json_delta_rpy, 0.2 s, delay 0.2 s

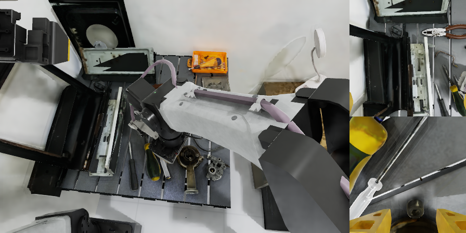R 232 58 31, 2 3 -100, 91 -41 0, 37. L 281 281 322, 48 2 -88, 2 -100 -1, 94. Camera 55 2 558, 46 10 -88, 11 -99 -6

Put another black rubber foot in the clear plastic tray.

{"right": {"position": {"x": 0.0, "y": -0.3, "z": -0.1}, "rotation": {"roll": 0.3, "pitch": 0.0, "yaw": -0.2}}}
